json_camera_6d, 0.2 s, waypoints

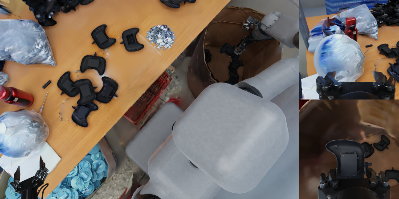R 481 -273 1358, -30 29 91, 55 -73 41, 66. L -460 242 906, -33 -64 70, 91 -42 5, 88. Camera 1108, 0 -17 -99
{"right": {"position": [0.481, -0.273, 1.358], "rotation": [-0.783, -0.619, -0.056, 0.547, -0.729, 0.412], "gripper": 0.066}, "left": {"position": [-0.460, 0.242, 0.906], "rotation": [-0.258, -0.647, -0.717, 0.907, -0.419, 0.051], "gripper": 0.088}}

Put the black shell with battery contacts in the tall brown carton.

{"right": {"position": [0.481, -0.273, 1.358], "rotation": [-0.779, -0.624, -0.066, 0.547, -0.727, 0.416], "gripper": 0.025}, "left": {"position": [-0.460, 0.242, 0.906], "rotation": [-0.258, -0.647, -0.717, 0.907, -0.419, 0.051], "gripper": 0.088}}
